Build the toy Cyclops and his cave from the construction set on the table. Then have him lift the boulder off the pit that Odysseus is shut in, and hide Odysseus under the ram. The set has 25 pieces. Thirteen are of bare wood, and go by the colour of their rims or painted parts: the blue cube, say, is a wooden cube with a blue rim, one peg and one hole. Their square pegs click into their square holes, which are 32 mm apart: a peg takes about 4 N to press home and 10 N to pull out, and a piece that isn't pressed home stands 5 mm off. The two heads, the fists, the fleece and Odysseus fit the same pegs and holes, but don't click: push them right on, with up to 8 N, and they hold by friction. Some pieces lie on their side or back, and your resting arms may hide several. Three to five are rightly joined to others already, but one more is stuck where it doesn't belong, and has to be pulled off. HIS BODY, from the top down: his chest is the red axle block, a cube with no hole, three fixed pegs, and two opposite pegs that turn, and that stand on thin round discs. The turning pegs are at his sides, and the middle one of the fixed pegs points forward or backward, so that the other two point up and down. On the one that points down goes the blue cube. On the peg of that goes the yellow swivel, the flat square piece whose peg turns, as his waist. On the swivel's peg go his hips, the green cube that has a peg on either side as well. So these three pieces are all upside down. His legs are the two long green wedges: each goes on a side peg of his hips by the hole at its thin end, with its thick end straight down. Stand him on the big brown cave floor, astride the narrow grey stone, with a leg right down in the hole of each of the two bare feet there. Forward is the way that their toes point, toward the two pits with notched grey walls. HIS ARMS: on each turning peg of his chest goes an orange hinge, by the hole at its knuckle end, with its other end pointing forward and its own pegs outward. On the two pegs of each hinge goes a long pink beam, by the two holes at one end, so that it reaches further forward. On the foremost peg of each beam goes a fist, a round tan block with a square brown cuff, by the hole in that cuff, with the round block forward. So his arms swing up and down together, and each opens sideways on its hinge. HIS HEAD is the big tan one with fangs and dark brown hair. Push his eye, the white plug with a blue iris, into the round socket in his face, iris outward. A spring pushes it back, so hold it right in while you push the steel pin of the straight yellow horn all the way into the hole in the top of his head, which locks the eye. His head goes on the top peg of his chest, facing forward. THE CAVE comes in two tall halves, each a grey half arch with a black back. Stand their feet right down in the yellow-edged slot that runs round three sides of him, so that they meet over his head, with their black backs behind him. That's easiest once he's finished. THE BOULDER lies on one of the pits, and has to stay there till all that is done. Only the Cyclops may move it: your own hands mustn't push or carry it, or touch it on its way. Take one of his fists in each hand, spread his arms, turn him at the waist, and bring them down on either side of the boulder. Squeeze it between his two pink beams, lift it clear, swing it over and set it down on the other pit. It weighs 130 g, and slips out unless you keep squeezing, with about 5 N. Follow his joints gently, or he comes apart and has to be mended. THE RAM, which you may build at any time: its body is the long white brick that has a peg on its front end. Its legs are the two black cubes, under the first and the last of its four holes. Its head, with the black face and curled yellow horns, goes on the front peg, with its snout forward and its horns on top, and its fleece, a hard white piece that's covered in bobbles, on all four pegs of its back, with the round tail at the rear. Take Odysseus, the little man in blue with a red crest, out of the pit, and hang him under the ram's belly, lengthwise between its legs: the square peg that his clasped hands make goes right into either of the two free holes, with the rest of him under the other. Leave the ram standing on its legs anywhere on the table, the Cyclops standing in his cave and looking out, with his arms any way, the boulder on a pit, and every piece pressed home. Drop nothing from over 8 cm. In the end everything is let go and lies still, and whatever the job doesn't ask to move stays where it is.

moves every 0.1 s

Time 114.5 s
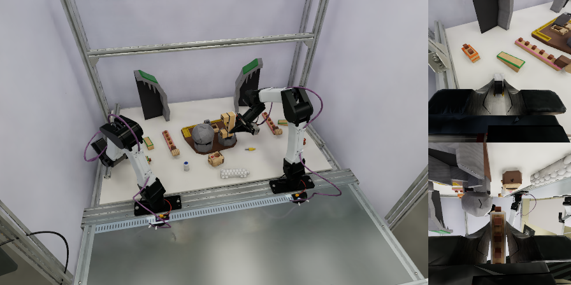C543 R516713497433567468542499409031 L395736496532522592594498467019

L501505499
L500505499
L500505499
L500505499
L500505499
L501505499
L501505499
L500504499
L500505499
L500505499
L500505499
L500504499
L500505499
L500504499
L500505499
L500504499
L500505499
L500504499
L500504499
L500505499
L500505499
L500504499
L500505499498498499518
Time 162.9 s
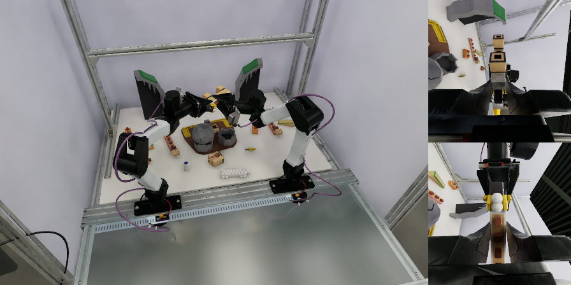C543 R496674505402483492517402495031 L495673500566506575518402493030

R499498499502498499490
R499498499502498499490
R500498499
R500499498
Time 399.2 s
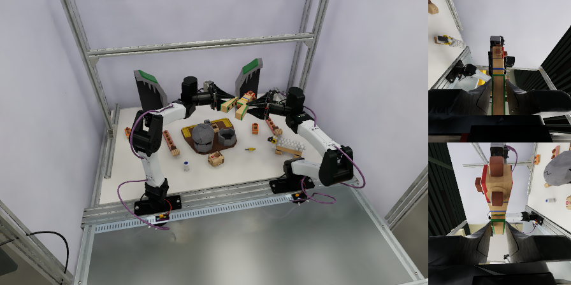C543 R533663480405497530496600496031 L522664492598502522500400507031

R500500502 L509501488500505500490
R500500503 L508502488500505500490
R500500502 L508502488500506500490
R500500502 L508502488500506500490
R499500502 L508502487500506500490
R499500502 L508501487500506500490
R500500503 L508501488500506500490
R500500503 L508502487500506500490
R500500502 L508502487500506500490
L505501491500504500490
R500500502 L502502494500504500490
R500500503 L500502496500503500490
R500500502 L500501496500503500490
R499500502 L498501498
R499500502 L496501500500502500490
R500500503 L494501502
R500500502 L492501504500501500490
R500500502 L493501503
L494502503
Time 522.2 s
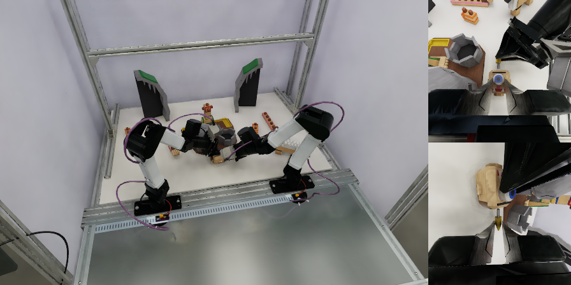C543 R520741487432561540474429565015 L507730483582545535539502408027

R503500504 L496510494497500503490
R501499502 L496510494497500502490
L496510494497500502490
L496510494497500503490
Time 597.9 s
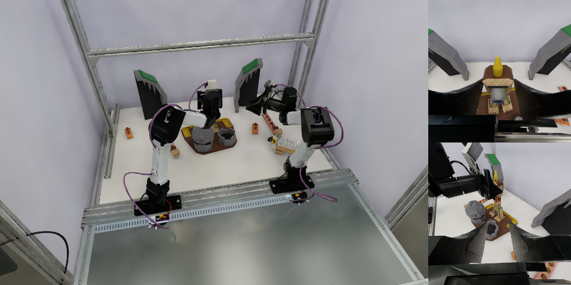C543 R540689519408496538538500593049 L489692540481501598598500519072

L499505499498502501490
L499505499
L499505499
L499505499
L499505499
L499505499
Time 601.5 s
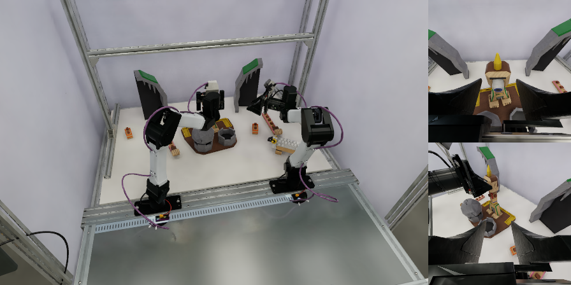C543 R542691523410502544544504590059 L492688532486501599599499514080

R517520526488512490500 L503498467494498502477
R519524527486513489500 L498501467491498503482
R520526527486513488500 L495503467488498504500
R521526526486513488500 L492504465486498505500
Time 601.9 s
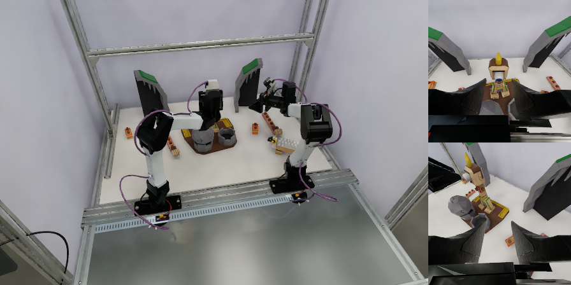C543 R546696530416514552553509584059 L492683524486505599599499514061

R521526526486513488500 L489506464485498506500
R522526525486514488500 L487506463484498507500
R522525525486514488500 L485505462484498507500
R523524525486514488500 L482504465485497508500
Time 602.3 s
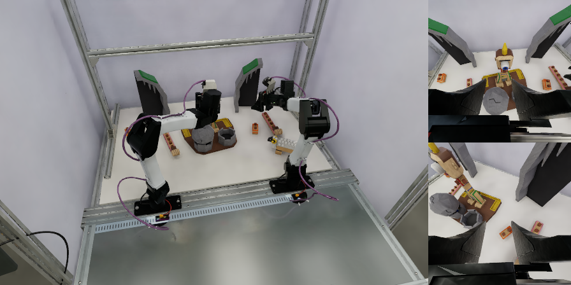C543 R552703538426532560566513574059 L488682512486517598599504513061

R523523525486513488500 L479504468485497507500
R523523525486513487500 L474513481484496508500
R523523524486513487500 L471521493482495508500
R521521522487512488500 L470531508481494507500
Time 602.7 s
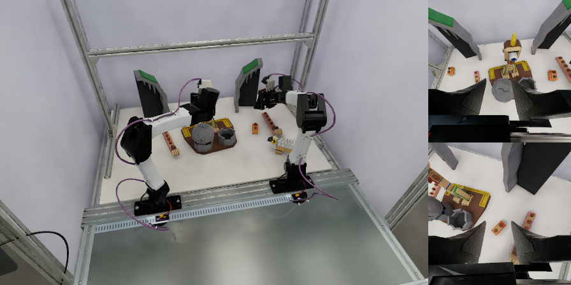C543 R557709546439548563576515563059 L482682507483529594599509515061

R519519519489511489500 L469537519481494506500
R516517515490509491500 L475539522482495504500
R514515514491508491500 L478542522482497503500
R513513515492508492500 L479540522483497501500
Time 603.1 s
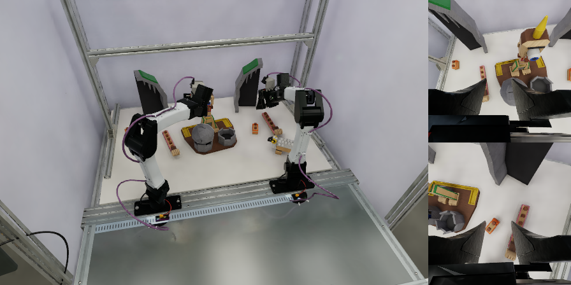C543 R562714551450559563583513554059 L472691513476543587597514519061

R513512516492508492500 L477537523484496500500
R509509512494506494500 L485528518488497500500
R509509511493506494500 L484529516487497499500
R509510512493506494500 L481531515487497497500
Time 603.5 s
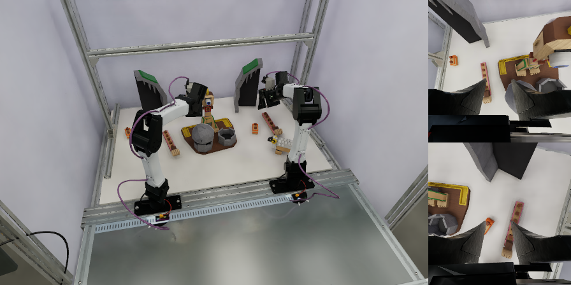C543 R565717554457566562587511548059 L466698517474552581597515521061

R510511515492508494500 L473534518485495496500
R508509512493506495500 L477530514488496498500
R508510510493507495500 L479531512487497497500
R509510511492508495500 L479532510487497496500
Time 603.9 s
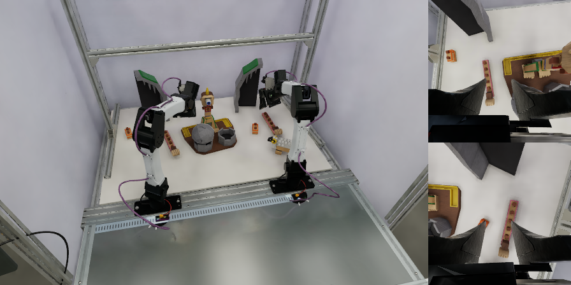C543 R568720558465572560590508543059 L457706521472562574596513525061

R510510514492509494500 L473535513486495494500
R508509511493507496500 L475530510488495496500
R508511508493507496500 L476531507487495495500
R508512508492507496500 L477531505487496494500
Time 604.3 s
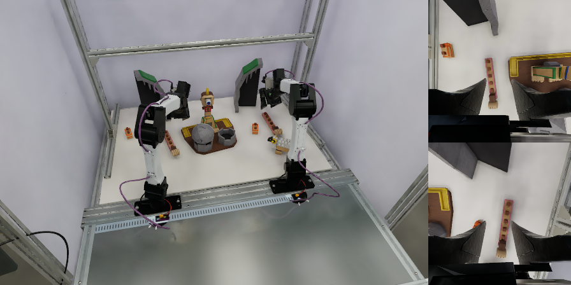C543 R571723562473577557593505536059 L448714524473572564595510529061

R509512513492508495500 L471533507487494492500
R508514514492508495500 L465538506486493491500
R507516510492508495500 L470538503487494492500
R506515507493507496500 L478534502488495492500
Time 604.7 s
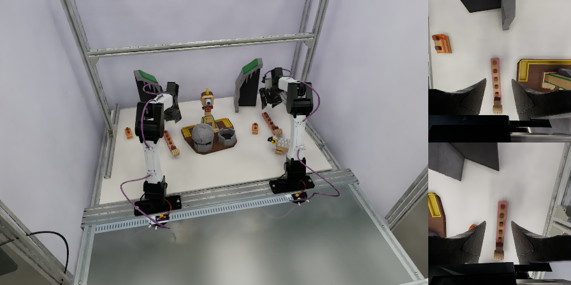C543 R574727566480582554595503531059 L438722526474579555593505536061

R504512505495506497500 L486527502491497494500
R502510505496504498500 L490523503493498495500
R500508505497503499500 L491522502494498497500
R499508506498503499500 L492521502495498497500
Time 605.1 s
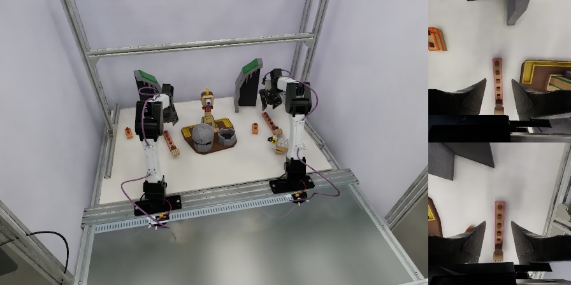C543 R575730568484584551596501527059 L434728526478584550592502539061

R498508505498503499500 L492520503495498498500
R498507504498503499500 L492519503496498499500
R498506505 L493518504496498499500
R497505505 L493518504497498499500
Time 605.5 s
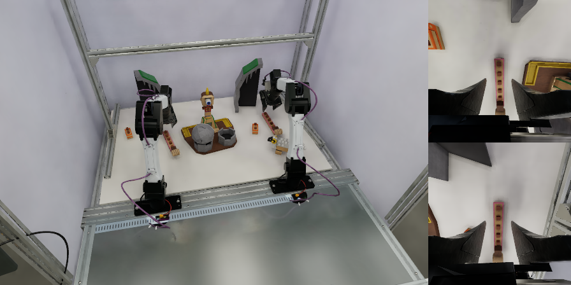C543 R576732568486585550597500526059 L432731525478586547592501540061

R496506505 L493517505497498499500
R496504505 L493515505
R496502505 L495513505
R496500505 L496511505
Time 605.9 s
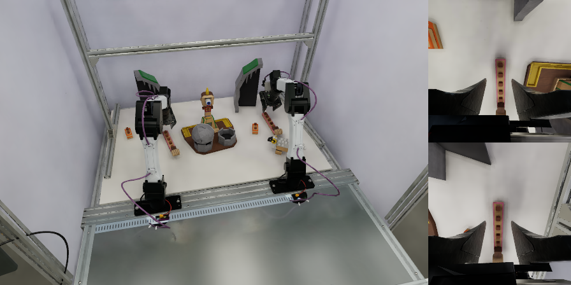C543 R576734568487586550597500526059 L431732525479586546591501541061

R496499505 L497509505
R496500505 L497509505
R496500504 L497509505
R496500505 L497509505
R496500505 L497509505
R496500504 L497508504
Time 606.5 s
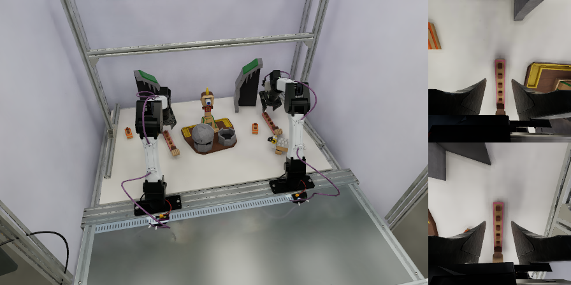C543 R576734568487586550597500526059 L431734526479587545591501541061

R496500505 L497504503
R496500505 L498500502
R496500505 L498498502
R496500504 L499498502
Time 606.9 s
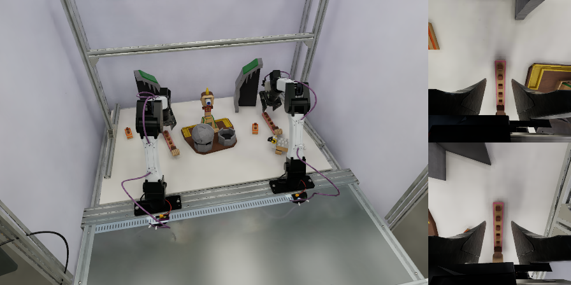C543 R576734568487586550597500525059 L431735526479587544591501541061

R496500504 L499498501
R496500504 L499498501
R496500503 L499498501
R496500503 L499499501
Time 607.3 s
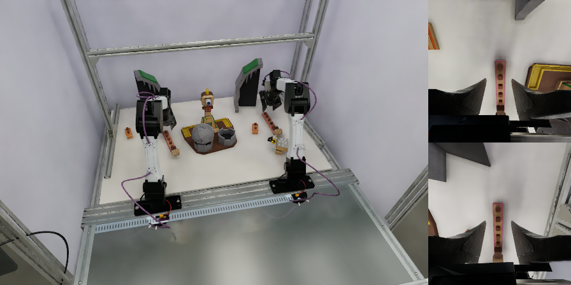C543 R576733569487586550597500525059 L431735526479587544591501541061

R496500502 L499498501
R496501502 L499499501
R496501502 L499499501
R497501502 L499498501
R498500502 L499499501
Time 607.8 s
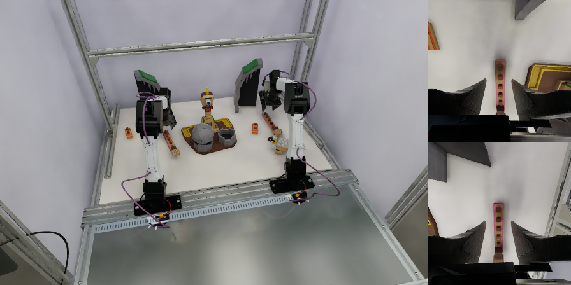C543 R575733569487586550597501525059 L431735526479587545591501541061

R498500502
R498500502
R498500502
R498500502
R498500502
R498501502
R498501502
R498501501
hold
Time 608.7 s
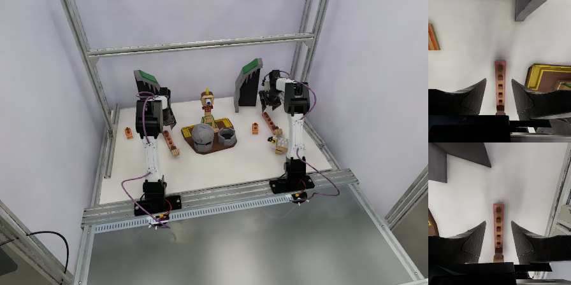C543 R575734569487585550597501525059 L431735527479587545591501541061

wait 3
R498506503 L499505502
R498512505 L498511504
R498518506 L497516506
R498520508 L496520505
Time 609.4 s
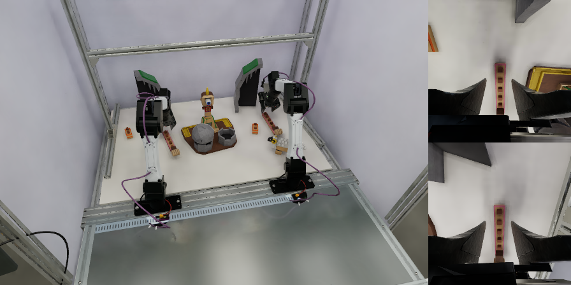C543 R575736570487586549597501525059 L430737528479587545591501541061

R499513507 L498515503500500499500
R499511507 L498514502
R499510506 L499514500
R499511506 L500517499
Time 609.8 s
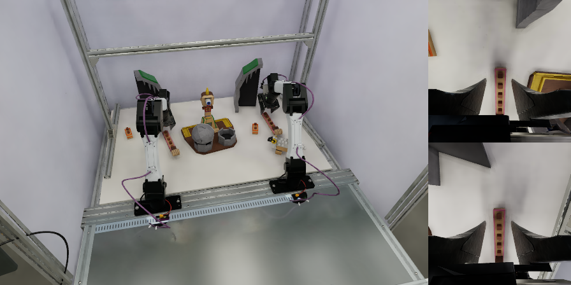C543 R574740571487586550597501525059 L429739530478586547591500542061

R499511504 L500517496
R499511503 L501518494497501500500
R499510503 L500518494497501500500
R499511503 L500519494497501500500
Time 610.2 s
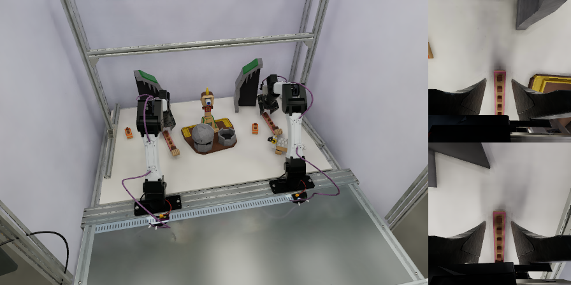C543 R574742573487586550597501525059 L429741532478585547591500543061

R500512503 L500521494496501500500
R500510502 L500518493496501500500
R500508501 L500514492496501500500
R500505500 L500511492497501500500
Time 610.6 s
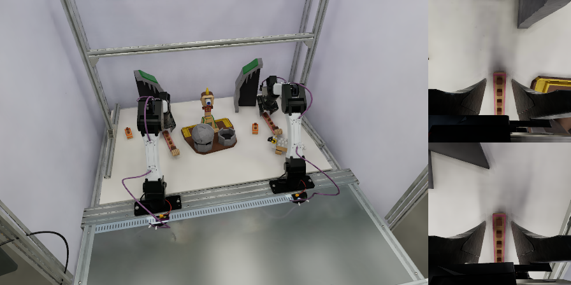C543 R574745573487586550597501525059 L429744532478586547590500543061

R500504499 L500509492
R500504499 L500509492
R500504499 L501509491497501500500
R500504499 L501510491497501500500
R500504498 L501510490497501500500
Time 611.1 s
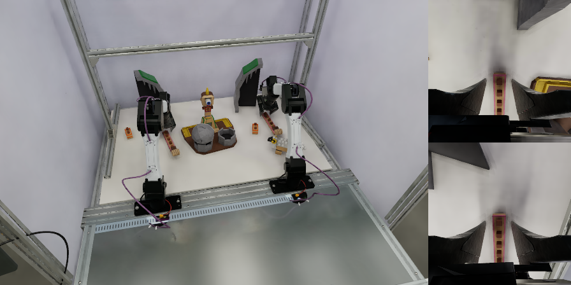C543 R574744574487585550597501525059 L429744533478585547590500543061

R500504498 L501510490496501500500
R500504499 L501509490496501500500
R500504498 L501509491497501500500
R501504498 L501509490496501499500
R500504498 L501509491496501499500
R500504498 L501509491497501500500
R500504498 L501509490496501500500
R501504498 L502509490496501500500
R501504498 L502509491496501500500
R500504498 L502509490496501500500
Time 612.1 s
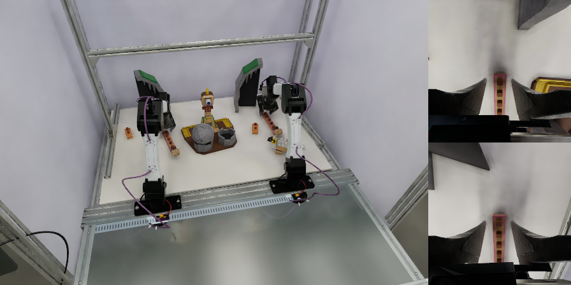C543 R574744574487585551597501525059 L428744532478585547590500543061

R501504498 L502509491497501500500
R500505497 L502509491496501499500
R501505497 L502509491496502499500
R501505497 L502509491496501499500
R501505497 L502509491497501500500
R501505497 L501509490496501500500
R501505497 L501509490496501500500
R501505497 L502509491496501500500
R501505497 L502509490496501500500
R501505497 L502509491497501500500
R500505497 L502509491496501500500
R501505496 L502509491496501499500
R501504497 L502509491496501499500
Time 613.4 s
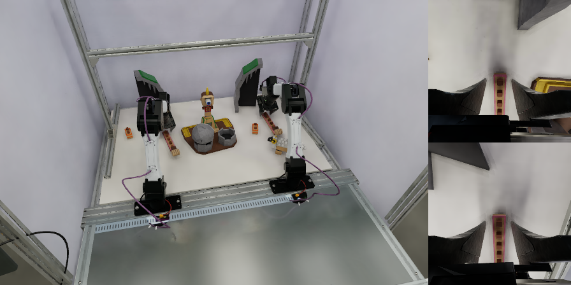C543 R574745574487585551597501525059 L428744532478585547590500543061

R500503498 L502509491497501499500
R500502498 L502509491496501500500
R500502498 L502509490496501500500
R500502498 L502509491496501500500
R501502498 L502509491496501500500
R500502498 L502509491496501500500
R500501498 L502509490496501500500
L502509491496502500500
L502509491496501499500
L502509490496501499500
L502509491496501500500
L502509491497501500500
L502508491497501500500
L502509490496501500500
L502509490496501500500
L503509490496502500500
L505510490496502500500
L505510490496502500500
L504510490496502500500
L504510490496502500500
L504510490496502500500
L504510490496502500500
L504510490496502500500
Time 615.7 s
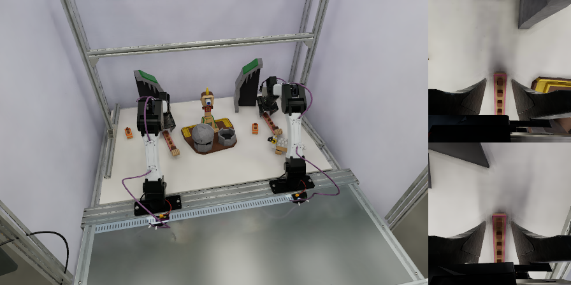C543 R574746573487586550597501525059 L428745532478586547590500543060

L504509491496502500500
L504506494497502500500
L503503496
L502503497
L502503497
L501503497
L502503497
L501503497
L502503497
L502503497
L502503497
L501503497
L501503497
L501502497
L501502497
L501502497
L501502497
L501502497
L501502497
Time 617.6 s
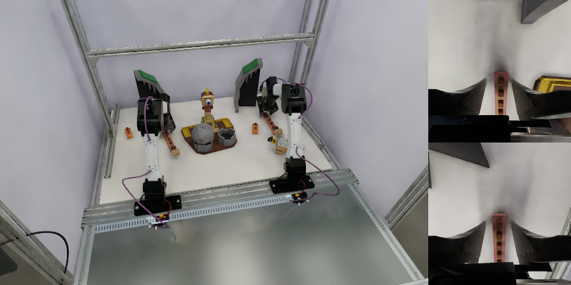C543 R574746573487586550597501525059 L428746531478586545590501543060

L501502497
L501502497
L501502497
L501502497
L501501498
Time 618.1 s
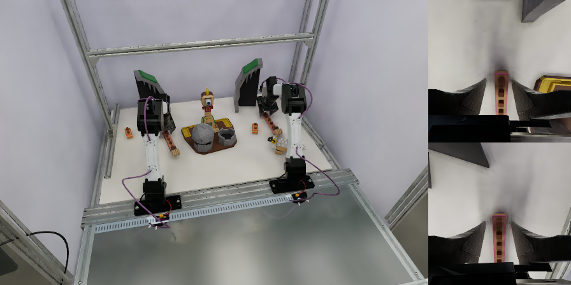C543 R574746573487586550597501525059 L429746530478587545591501542060

hold
L501501498
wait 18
L502501499
L504501498499501499500
L504501498
L504501498
L504501498
L504501498
L503501498
L503501498
L503501499
L503501499
L503501500
L503501499
L503501499
L503501499
L503501499
L503501499
L503501499
L503501499
L503501500
L502501500
hold
hold
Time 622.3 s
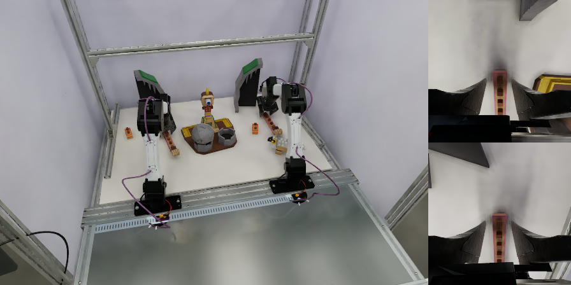C543 R574746573487586550597501525059 L429746530479587545591501541060

hold
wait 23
R500500500500500500460 L500500500500500500460
R500500500500500500460 L500500500500500500460
R500500500500500500460 L498500500500500501460
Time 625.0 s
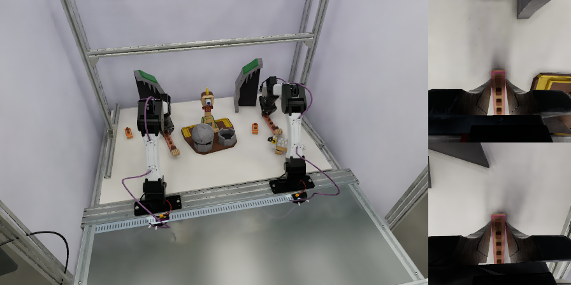C543 R574746573487586550597501524031 L430746530481587545591499541031

R500500500500500500469 L496500499500499502470
R500500500500500500469 L496500499500499502470
R500500500500500500469 L496500499500499502470
L496500499
L496500499
L496500499
L496500499
L496500499
L496500499
L496500499
L496500499
L496500499
L496500499
L497500499
L497500499
L497500499
L497500499
L497500499
L497500499
L497500499
L497500499
L498500499
L498500499
hold
R501489500499501500490 L497496499
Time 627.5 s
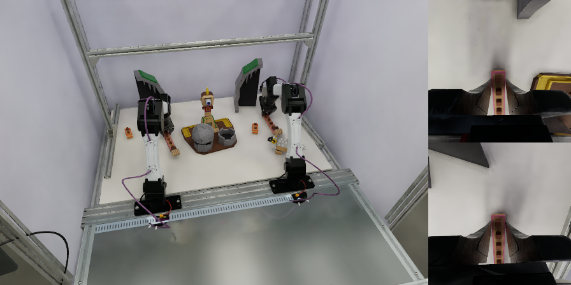C543 R574746573487586550597501524031 L430746530481587545591499541031

R502477499499502501490 L497492499
R504464497498506502490 L497488498
R507452496498510503490 L497484499
R510441493498515503490 L496480498
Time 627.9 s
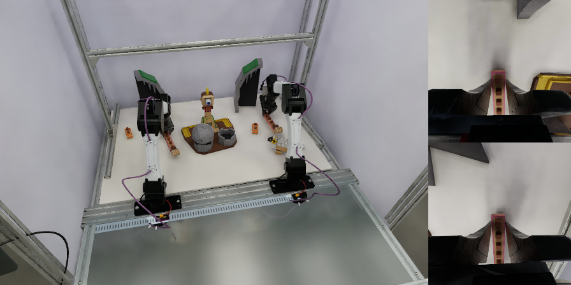C543 R574741571488588546598503521031 L430746530481587545591499541031

R512437489497519504490 L494476497
R511448489497517503490 L495476498
R512453484495518504490 L493473498
R514458479493520504490 L492470500503500500490
